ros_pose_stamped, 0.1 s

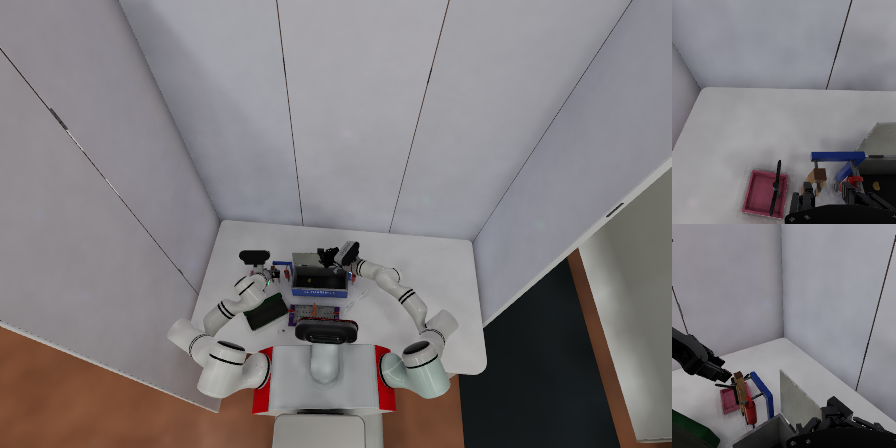R 475 26 205, 52 71 -47, 81 -59 -1, 0. L 416 216 175, 58 -3 -82, -5 -100 0, 35. Camera -186 -14 1447, 54 -1 -84, 0 -100 1
right_pose: {position: {x: 0.4750, y: 0.0258, z: 0.2049}, orientation: {x: -0.767, y: -0.386, z: -0.457, w: 0.233}}
right_gripper: {position: 0.0000}
left_pose: {position: {x: 0.4162, y: 0.2162, z: 0.1751}, orientation: {x: 0.953, y: -0.024, z: 0.302, w: 0.007}}
left_gripper: {position: 0.0347}

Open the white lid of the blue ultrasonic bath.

right_pose: {position: {x: 0.4830, y: 0.0255, z: 0.2074}, orientation: {x: -0.766, y: -0.386, z: -0.458, w: 0.233}}
left_pose: {position: {x: 0.4165, y: 0.2165, z: 0.1754}, orientation: {x: 0.953, y: -0.025, z: 0.302, w: 0.007}}
left_gripper: {position: 0.0340}
